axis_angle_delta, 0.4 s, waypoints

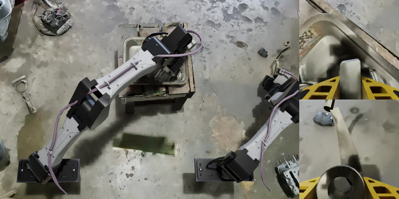R 435 -676 -241, 71 -30 -63, -38 -93 2, 42. L 403 -138 74, 31 -36 -88, -74 -67 1, 19. Camera 1 5 976, 26 -5 -96, 0 -100 5

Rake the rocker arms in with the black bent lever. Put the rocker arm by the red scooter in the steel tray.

right position: -0.3 0.6 -0.9; rotation: 0.68 -0.58 -0.45 1.4; gripper: 0.0
left position: -0.1 0.0 0.2; rotation: 0.88 -0.36 -0.30 0.5; gripper: 0.0
